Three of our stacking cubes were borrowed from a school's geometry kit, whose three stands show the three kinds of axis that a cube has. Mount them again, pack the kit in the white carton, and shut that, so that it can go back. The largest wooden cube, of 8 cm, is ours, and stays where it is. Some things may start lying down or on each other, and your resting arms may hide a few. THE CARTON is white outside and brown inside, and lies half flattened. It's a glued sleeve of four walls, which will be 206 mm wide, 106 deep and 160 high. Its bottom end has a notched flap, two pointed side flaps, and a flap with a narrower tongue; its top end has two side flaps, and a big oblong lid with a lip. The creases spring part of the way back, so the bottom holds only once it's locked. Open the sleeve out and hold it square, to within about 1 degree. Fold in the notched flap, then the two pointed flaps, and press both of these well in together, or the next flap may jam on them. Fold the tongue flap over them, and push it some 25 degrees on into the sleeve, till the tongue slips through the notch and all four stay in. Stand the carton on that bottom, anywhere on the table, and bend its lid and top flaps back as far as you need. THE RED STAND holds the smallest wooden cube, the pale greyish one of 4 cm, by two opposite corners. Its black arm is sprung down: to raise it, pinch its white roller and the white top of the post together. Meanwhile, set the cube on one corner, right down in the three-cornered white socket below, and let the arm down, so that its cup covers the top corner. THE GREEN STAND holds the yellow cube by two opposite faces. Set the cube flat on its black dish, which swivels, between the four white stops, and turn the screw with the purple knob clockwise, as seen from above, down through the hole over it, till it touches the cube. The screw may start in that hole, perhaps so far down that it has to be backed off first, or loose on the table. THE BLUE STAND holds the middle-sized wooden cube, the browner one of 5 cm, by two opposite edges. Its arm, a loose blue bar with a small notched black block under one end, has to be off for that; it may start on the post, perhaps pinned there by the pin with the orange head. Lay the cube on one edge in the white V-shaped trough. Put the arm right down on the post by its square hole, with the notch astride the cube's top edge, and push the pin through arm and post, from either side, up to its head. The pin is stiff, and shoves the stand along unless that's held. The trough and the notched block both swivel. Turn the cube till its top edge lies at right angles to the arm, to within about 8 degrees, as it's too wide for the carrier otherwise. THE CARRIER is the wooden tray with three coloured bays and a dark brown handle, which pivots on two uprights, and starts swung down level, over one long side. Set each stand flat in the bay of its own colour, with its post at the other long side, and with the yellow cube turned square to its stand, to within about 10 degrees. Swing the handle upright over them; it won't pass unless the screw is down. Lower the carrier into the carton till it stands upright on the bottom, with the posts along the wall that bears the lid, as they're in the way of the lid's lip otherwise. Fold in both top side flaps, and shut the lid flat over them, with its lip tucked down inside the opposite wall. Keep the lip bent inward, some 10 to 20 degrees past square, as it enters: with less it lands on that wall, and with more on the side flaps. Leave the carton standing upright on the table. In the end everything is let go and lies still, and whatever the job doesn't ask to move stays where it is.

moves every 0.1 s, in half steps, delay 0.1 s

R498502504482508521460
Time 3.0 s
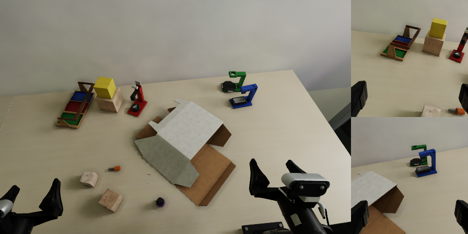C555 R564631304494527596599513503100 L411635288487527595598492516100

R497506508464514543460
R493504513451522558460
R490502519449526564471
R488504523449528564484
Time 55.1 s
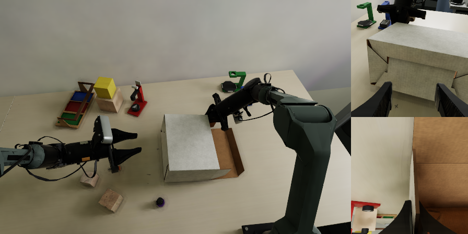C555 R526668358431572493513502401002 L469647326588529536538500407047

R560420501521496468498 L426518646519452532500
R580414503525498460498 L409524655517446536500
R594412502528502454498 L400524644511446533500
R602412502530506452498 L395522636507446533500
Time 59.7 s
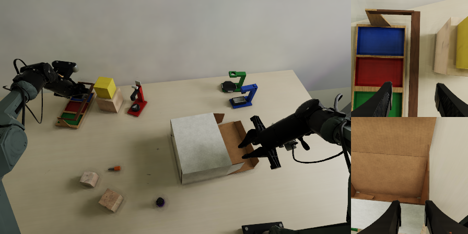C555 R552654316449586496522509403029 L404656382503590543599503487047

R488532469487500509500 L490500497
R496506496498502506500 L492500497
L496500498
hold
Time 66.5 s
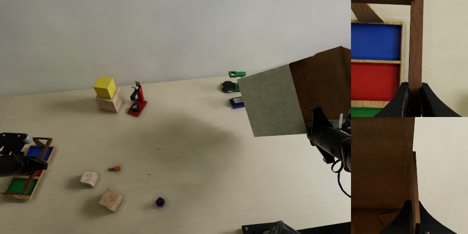C555 R607637332523568570537560429002 L385666314502591541600500496013

R651482442482522426498 L492512499
R644490428473522432498 L494506498
R594490450474516454498 L496506496
R589494439465518457498 L496506496
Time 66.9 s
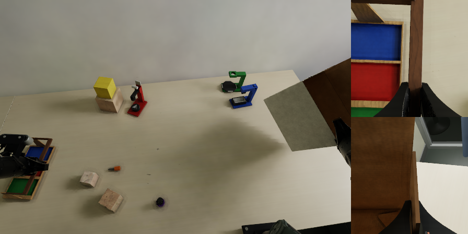C555 R632636320557559557546533418002 L384668315501591542600501497013

R593496417455524460498 L496506496
R607498388443530455498 L496504496
R579492418460522469498
R543486461479510482498
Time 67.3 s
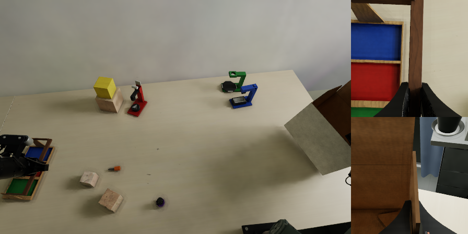C555 R644637307573558536540506409002 L384668314500591542600501497013

R517486493495502492498
R510488505
R509500507
R509514507
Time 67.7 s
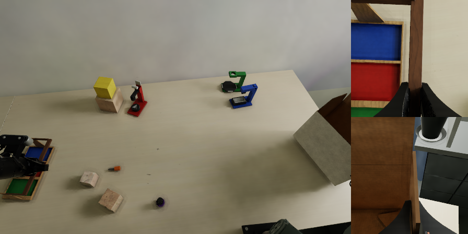C555 R647637304577557530537499407002 L384668314500591542600502497013

R507524507
R506530504
R506528504
R506526502
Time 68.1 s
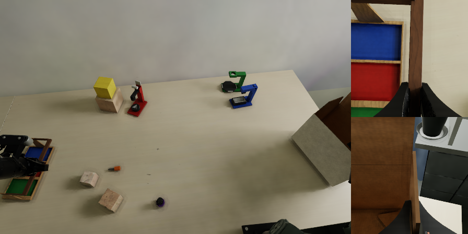C555 R648642304577557530538499407002 L384668314500591542600502497013

R506514502
R506502502
R506494502
R506494500
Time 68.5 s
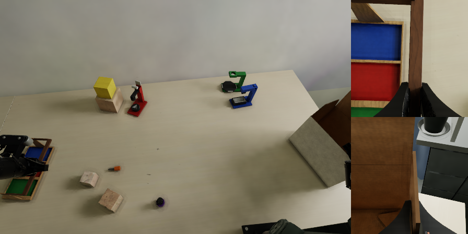C555 R647645305576557531538499408002 L384668314500591542600502497013

R506494500
R506494500
R504494500
R502496500
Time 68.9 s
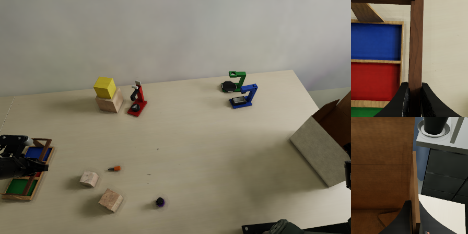C555 R648645305577556531538499407002 L384668314499591542600502497012

hold
hold
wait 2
R502500502 L502500500500502500529
R500502502 L502500500500502500529
